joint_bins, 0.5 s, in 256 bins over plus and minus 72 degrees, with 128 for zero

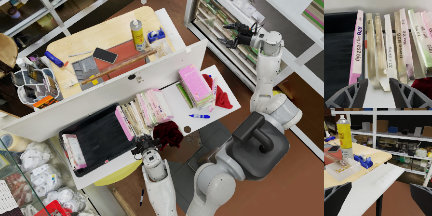R joints -82 -70 137 -107 -11 39 76, 456 -414 239, 90 33 -28, 35 -94 2, 80. L joints 139 -26 -125 -137 -72 45 13, 361 271 132, 67 -22 -71, -34 -94 -2, 29. Camera 156 313 1296, 20 -19 -96, -69 -73 -1

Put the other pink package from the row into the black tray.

128 128 128 128 128 128 128 255 121 134 146 130 90 111 128 98
